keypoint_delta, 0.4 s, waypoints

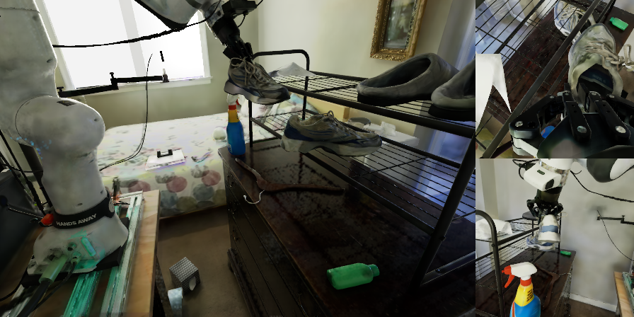R 38 65 841, 50 81 -30, -59 6 -80, 19. Camera 440, -3 43 90, 100 6 0

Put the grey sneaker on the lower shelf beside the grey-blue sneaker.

R483576466493505556532504579
